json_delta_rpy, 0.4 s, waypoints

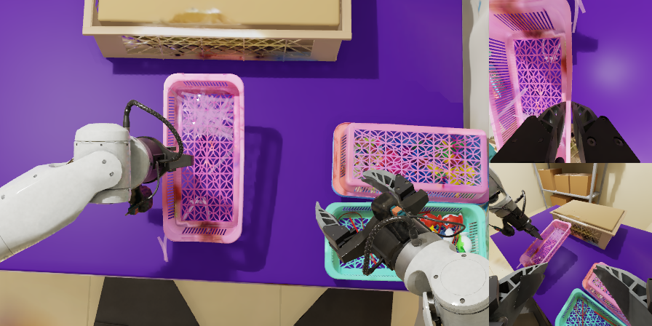R 340 -155 260, 55 59 -59, 69 -72 -7, 79. L 392 133 109, 29 -20 -94, -7 97 -23, 7. Camera 133 -36 1343, 21 3 -98, 15 -99 0

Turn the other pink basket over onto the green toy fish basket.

{"right": {"position": {"x": 42.7, "y": 21.9, "z": 54.2}, "rotation": {"roll": 0.7, "pitch": -0.1, "yaw": 15.7}}, "left": {"position": {"x": 23.7, "y": -18.8, "z": 60.0}, "rotation": {"roll": -7.2, "pitch": -24.1, "yaw": -2.9}, "grip": 0.00}}
